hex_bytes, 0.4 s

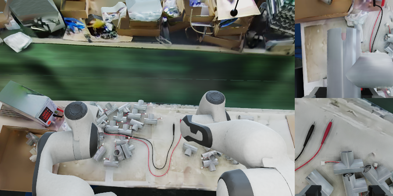R 251 974 324, 3 100 -7, 92 0 38, 51. L -254 871 250, -11 99 0, 19 2 98, 32. Camera 1114, -1 90 44, 100 1 0

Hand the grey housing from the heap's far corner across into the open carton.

85481A8B07FC8087905539BE7388DF84B80E5A6A75
